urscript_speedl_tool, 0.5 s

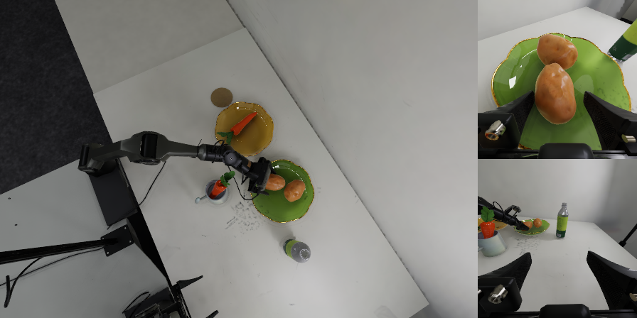R -100 790 -214, 87 24 44, 47 -11 -87, 100. L 118 918 153, 70 63 -34, -35 -10 -93, 86. Camera 955, 0 96 26, 100 0 0

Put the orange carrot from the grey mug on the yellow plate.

speedl(in_tool([0.000, 0.000, 0.000, 0.00, 0.00, 0.00]), a=5) # right
rq_move(0) # right
speedl(in_tool([0.143, 0.032, -0.106, -0.01, 0.14, -0.38]), a=5) # left
rq_move(0) # left
